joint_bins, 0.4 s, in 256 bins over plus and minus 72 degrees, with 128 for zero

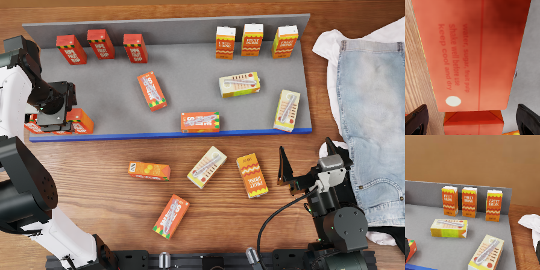R joints 9 -3 0 -4 -2 0, 237 -203 200, 98 19 -2, 19 -98 0, 93. L joints 17 112 89 -69 7 -73, 351 336 107, 2 -13 -99, 100 1 2, 69. Camera 38 2 901, 31 1 -95, -1 -100 -2

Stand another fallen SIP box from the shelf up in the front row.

128 128 128 128 128 128 254 122 124 142 113 119 134 201
